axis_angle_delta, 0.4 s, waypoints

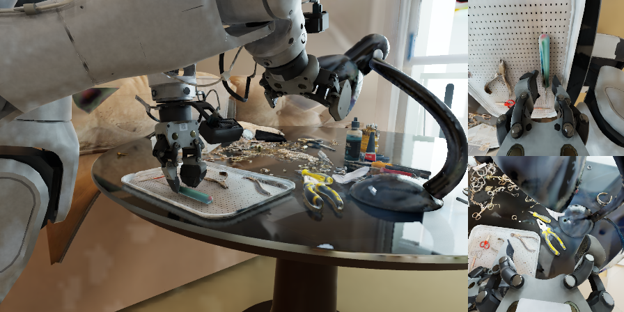R 350 -339 161, 77 23 -59, 28 -96 -2, 121. L 183 -194 23, 2 -13 -99, -99 -13 0, 23. Camera -97 -686 198, 62 76 -21, 78 -63 1

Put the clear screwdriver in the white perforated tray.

left position: 0.0 -0.2 4.2; rotation: -0.86 -0.10 -0.50 0.3; gripper: 2.3
